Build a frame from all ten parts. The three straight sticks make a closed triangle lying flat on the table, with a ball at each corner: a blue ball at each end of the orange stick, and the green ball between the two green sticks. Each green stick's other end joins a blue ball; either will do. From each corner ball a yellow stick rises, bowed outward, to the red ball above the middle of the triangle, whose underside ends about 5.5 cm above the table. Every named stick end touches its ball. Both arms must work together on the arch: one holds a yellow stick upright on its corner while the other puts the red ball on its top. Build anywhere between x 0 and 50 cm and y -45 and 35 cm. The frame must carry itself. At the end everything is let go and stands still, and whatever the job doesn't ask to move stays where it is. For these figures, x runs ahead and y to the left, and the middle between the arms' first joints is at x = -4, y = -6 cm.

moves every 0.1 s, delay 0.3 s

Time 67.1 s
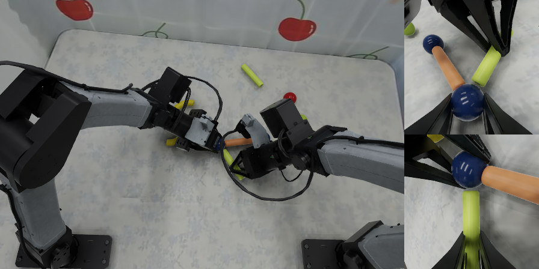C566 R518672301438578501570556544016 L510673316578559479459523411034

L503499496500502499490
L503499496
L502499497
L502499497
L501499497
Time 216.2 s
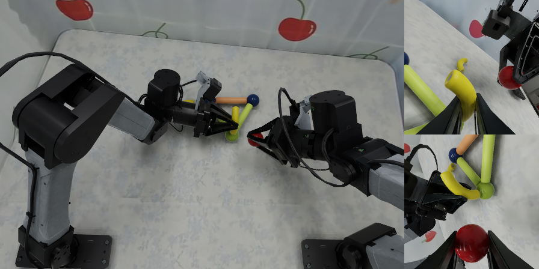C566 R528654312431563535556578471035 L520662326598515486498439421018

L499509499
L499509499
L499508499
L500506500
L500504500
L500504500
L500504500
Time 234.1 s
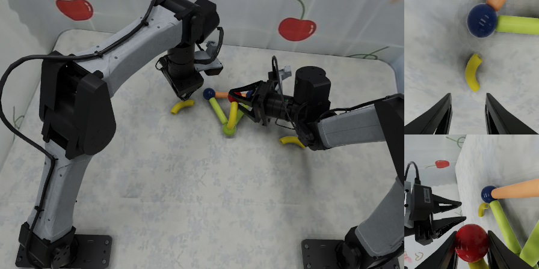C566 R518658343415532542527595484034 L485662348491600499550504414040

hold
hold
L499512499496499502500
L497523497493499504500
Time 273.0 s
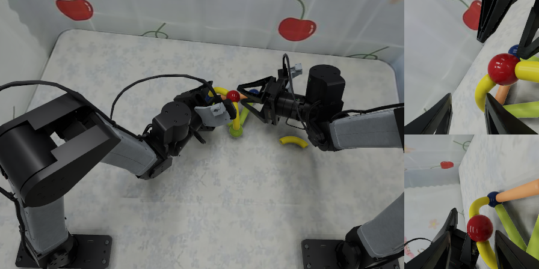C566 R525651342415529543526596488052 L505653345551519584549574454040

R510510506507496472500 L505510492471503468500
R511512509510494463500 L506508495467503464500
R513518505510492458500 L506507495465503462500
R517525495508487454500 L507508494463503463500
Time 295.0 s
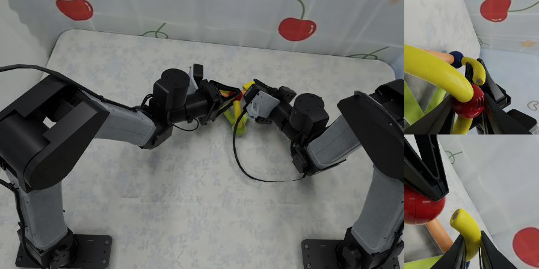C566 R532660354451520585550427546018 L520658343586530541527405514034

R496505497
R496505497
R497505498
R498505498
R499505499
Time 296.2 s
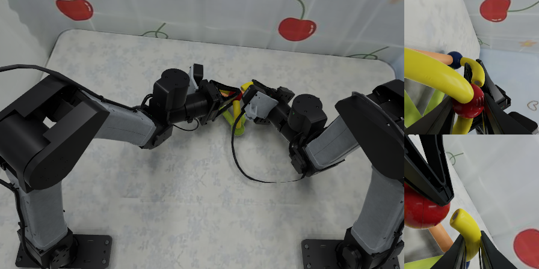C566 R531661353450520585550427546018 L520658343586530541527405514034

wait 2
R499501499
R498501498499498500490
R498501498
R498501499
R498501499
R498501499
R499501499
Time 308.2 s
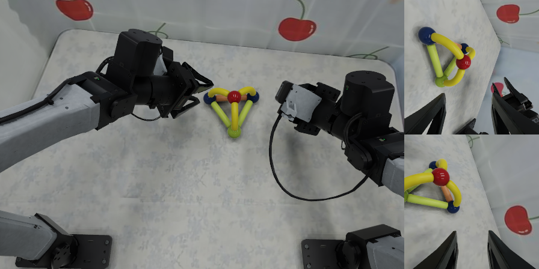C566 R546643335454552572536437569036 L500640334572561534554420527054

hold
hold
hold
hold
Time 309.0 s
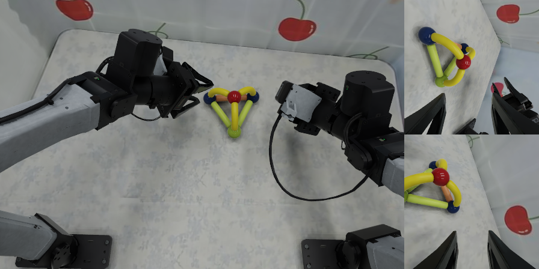C566 R546643335454552572536437569036 L500640334572561534554420527054

hold
hold
hold
hold
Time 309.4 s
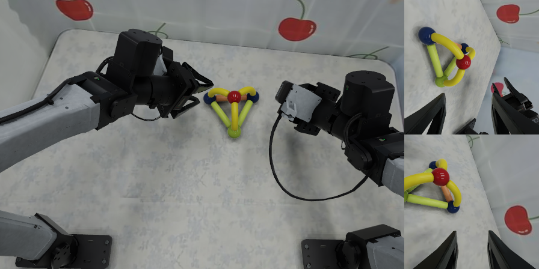C566 R546643335454552572536437569036 L500640334572561534554420527054

done
